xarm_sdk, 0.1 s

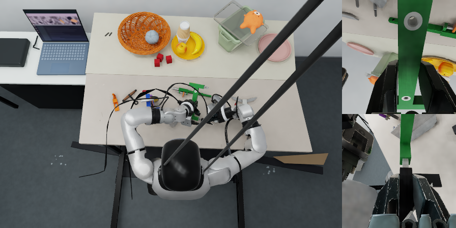R 245 -121 103, -12 83 -54, 47 -43 -77, 14. L 325 -71 124, 60 -44 -67, 33 90 -29, 20. Camera -37 39 1046, 31 0 -95, 1 -100 1
right.set_servo_cartesian([245.4, -120.8, 103.1, -125.1, -19.9, 21.9])
right.set_gripper_position(144)
left.set_servo_cartesian([324.6, -71.3, 124.4, -156.5, 43.3, 176.6])
left.set_gripper_position(208)

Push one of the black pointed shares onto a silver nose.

right.set_servo_cartesian([245.4, -120.6, 103.1, -125.0, -19.9, 21.9])
right.set_gripper_position(0)
left.set_servo_cartesian([324.7, -71.3, 124.5, -156.3, 43.3, 176.8])
left.set_gripper_position(0)
